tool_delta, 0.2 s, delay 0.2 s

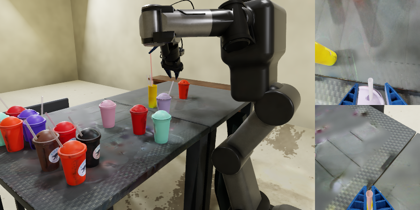R -42 109 1413, -69 72 -10, -8 6 99, 6. L 89 230 1238, 16 78 60, 87 17 -46, 30. Camera 459, 0 30 95, 100 -1 0

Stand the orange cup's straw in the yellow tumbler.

R479500521500500500494 L497499508500500500501
